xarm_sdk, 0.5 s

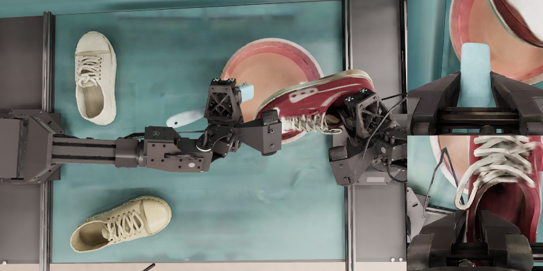R 73 -310 206, 43 24 -87, 74 46 49, 11. L 110 -83 194, 59 -36 -72, -80 -15 -58, 30. Camera 4 -9 854, 3 0 -100, 0 -100 0
right.set_servo_cartesian([72.9, -309.9, 205.7, 150.7, 0.9, 121.1])
right.set_gripper_position(133)
left.set_servo_cartesian([110.1, -83.2, 193.6, -141.1, -21.9, -96.5])
left.set_gripper_position(370)

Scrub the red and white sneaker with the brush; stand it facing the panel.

right.set_servo_cartesian([49.0, -309.7, 221.6, 163.2, -3.0, 125.3])
right.set_gripper_position(0)
left.set_servo_cartesian([147.4, -115.8, 135.2, -164.3, -19.2, -80.5])
left.set_gripper_position(0)
